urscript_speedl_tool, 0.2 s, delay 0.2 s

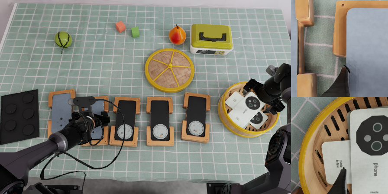R 425 779 330, 2 100 9, 68 5 -73, 89. L -198 830 284, -4 86 51, 100 1 7, 73. Camera 872, 1 91 40, 100 -1 0

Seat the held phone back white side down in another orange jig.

speedl(in_tool([0.001, 0.001, 0.002, 0.00, 0.00, 0.00]), a=5) # right
rq_move(25) # right
speedl(in_tool([-0.009, 0.005, 0.005, 0.00, 0.00, 0.00]), a=5) # left
rq_move(97) # left
